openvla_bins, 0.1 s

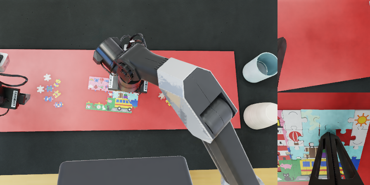R -35 -13 848, -9 18 98, 99 10 7, 2. L -345 2 757, -3 -8 100, 98 17 4, 95. Camera 852, 8 -19 -98

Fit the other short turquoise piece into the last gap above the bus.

128 127 127 128 128 128 5 128 128 128 128 128 128 255
